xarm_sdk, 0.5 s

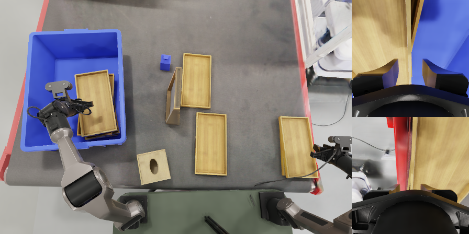R 254 -500 82, 47 -5 -88, -2 100 -6, 35. L 408 537 118, 41 9 -91, -20 98 0, 35. Camera 149 205 952, 25 -8 -96, 0 -100 8
right.set_servo_cartesian([253.7, -500.2, 82.2, -175.9, 28.0, -176.9])
right.set_gripper_position(349)
left.set_servo_cartesian([408.2, 536.8, 118.4, 179.7, 24.5, -168.5])
left.set_gripper_position(346)

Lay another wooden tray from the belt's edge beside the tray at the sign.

right.set_servo_cartesian([260.0, -495.6, 73.5, -181.2, 28.9, -180.8])
right.set_gripper_position(357)
left.set_servo_cartesian([418.9, 537.3, 131.0, 180.5, 28.2, -167.3])
left.set_gripper_position(355)
